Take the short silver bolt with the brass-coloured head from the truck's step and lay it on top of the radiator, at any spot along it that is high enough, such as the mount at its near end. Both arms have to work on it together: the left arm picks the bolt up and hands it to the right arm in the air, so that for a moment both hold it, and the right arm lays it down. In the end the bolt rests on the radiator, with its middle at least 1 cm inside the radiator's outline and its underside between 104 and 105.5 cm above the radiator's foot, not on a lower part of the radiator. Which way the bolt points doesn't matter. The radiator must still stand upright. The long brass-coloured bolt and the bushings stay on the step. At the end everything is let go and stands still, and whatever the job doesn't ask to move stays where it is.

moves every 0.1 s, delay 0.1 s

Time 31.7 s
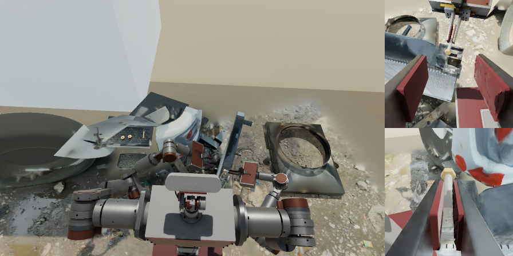C557 R565813373413541529532501595007e593803282 L535785375578563495494500400040e416785348

hold
R499501499
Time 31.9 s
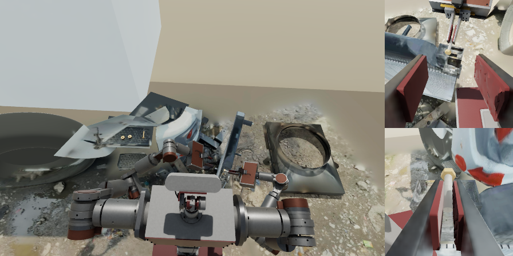C557 R565814373413541529532501595007e593803282 L535785375578563495494500400040e416785348

R498501499
R498501500
R498501499
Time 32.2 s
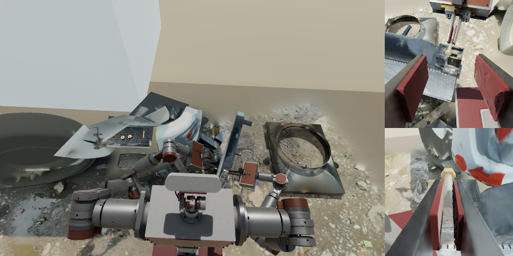C557 R565814372413541529532502595007e593803282 L535785375578563495494500400040e416785348

R498501499500500501494
R498501499
